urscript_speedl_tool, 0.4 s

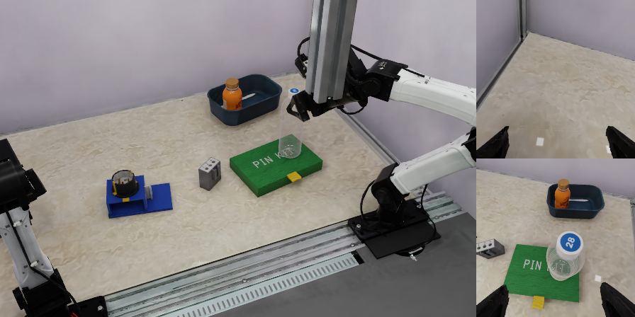R 160 674 1017, -49 61 62, 78 -1 62, 92. L -563 827 882, -32 40 86, 87 -24 44, 94. Camera 909, 0 64 77, 100 1 0

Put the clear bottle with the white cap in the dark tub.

speedl(in_tool([-0.034, 0.008, -0.002, -0.02, 0.02, 0.03]), a=5) # right
rq_move(5) # right
speedl(in_tool([0.000, 0.000, 0.000, 0.00, 0.00, 0.00]), a=5) # left
rq_move(0) # left
